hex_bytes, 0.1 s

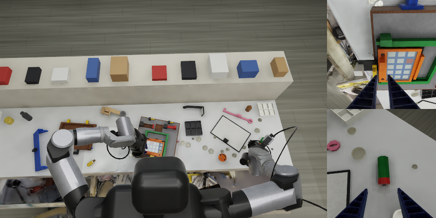R 574 1286 362, 48 71 52, 74 0 -68, 49. L -89 1210 313, 21 98 -3, 17 -1 99, 19. Camera 1341, 1 91 42, 100 -1 0

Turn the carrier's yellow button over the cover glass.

8008008008008008008667E37E681280A8797F5D0E
